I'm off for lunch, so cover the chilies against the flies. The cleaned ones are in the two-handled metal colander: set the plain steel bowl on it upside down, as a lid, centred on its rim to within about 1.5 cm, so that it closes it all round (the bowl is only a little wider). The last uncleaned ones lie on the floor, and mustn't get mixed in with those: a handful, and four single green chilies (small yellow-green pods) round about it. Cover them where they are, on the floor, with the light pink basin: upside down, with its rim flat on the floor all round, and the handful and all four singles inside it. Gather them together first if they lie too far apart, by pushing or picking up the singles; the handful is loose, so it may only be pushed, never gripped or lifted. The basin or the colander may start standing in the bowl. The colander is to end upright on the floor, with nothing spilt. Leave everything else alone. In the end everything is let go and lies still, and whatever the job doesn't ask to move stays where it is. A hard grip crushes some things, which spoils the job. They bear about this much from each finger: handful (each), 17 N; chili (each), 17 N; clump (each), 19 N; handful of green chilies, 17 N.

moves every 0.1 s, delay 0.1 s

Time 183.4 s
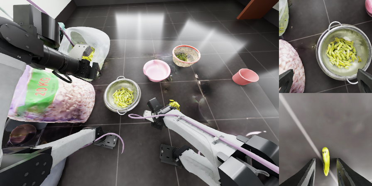C563 R524652268500600501537499593020 L440577315510589545598500480090

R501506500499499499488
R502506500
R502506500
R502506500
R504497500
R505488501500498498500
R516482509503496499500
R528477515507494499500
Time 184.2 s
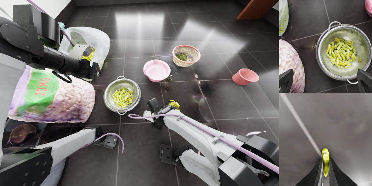C563 R524652268500600500536500593008 L440577315510589545598500480090

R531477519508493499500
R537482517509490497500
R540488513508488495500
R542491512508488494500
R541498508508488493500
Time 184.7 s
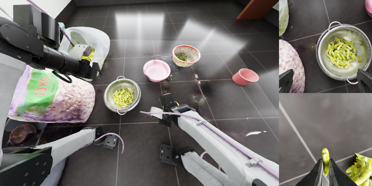C563 R536645275499599512532489594008 L440577315510589545598500480090

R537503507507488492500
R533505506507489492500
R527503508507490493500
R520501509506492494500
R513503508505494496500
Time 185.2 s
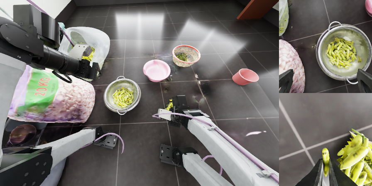C563 R549646275504598519521481596008 L440577315510589545598500480090

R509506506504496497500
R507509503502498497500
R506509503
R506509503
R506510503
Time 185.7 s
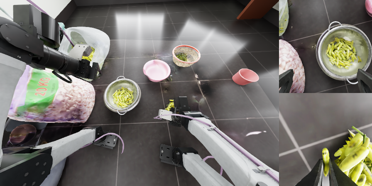C563 R550649277505598521518478596008 L440577315510589545598500480090

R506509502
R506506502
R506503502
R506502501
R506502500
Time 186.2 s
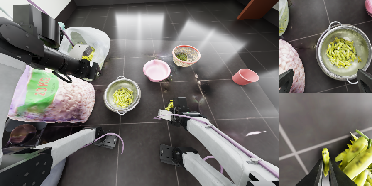C563 R550651277505597522517477596008 L440577315510589545598500480090

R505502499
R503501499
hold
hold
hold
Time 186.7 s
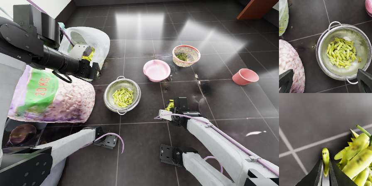C563 R551651277506597522517477596008 L440577315510589545598500480090

R500500500500500500510 L504504496500502502500
R499500500500500501510 L509509493500504504500
R499492498500500501506 L516517485501509509500
R499485497 L521522480502512512500
R499484498 L514515485504508510500
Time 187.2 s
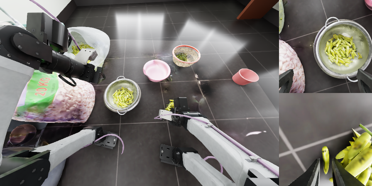C563 R552651277506597522517477596017 L446583310509590542595505470090

R503472504503504500500 L510515488504507511487
R508462510504508501500 L509517490505507511487
R510458512505510501500 L511520488504508512492
R513455513505513502500 L511520487504508511489
R514457509504514502500 L509518489505508511489
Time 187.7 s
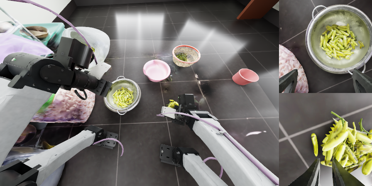C563 R554641280508596526523472593017 L452590303505590542589516456075

R515458508504515503500 L509519489505508511494
R515456508506516503500 L509520488505508512490
R514454508507516504500 L509519489505508511490
R513454508508516504500 L507518490505508511495
R513453508509516505500 L506517491505508511491
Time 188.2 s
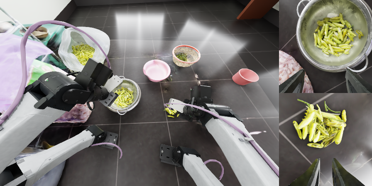C563 R561626284511595531540467586017 L458599297500590543576528442058

R512453508509515505500 L505517491505508511491
R512452508510515506500 L505517491506508510495
R511450508510515506500 L504516491506509510491
R511450507511515506500 L504514491506509510492
R510450507511515506500 L504513491506509510495
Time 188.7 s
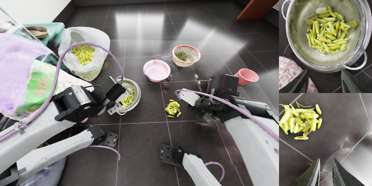C563 R569609288515591538556460573017 L463607291496589546561539431044

R510451506511515506500 L503514492506509510491
R511451506510514506500 L502514492506509510492
R511453507510514506500 L501514492506509510500
R512454507510515507500 L502513492507510510491
R511457507510514507500 L501513493507510509491
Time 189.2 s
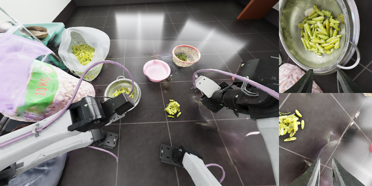C563 R576591291520586546569454556017 L466613286494586550543547423032

R510460506509513506500 L500511495506509509495
R506469505508510505500 L498508498506506507500
R503474503507508505500 L498507498506506507500
R503477502506508505500 L498509498506507508500
R503476503506507504500 L498510498505508508500
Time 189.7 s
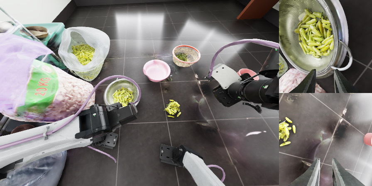C563 R581580293523584550577453543017 L468618282494584554528553420025

R502477504507506504500 L497508499505507508500
R501481503506505503500 L497506500505505507500
R499486502505503503500 L497506501505505506500
R498488503504502503500 L496508502504505506500
R498490503504502502500 L496509503504505506500
